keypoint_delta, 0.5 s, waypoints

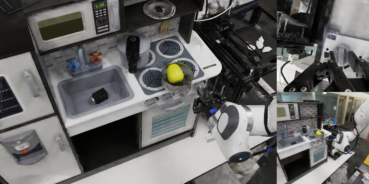R 259 933 698, -16 29 94, -95 22 -23, 29. Camera 1399, 0 80 60, 100 0 0

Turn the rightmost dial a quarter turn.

R497501509472507493527494507
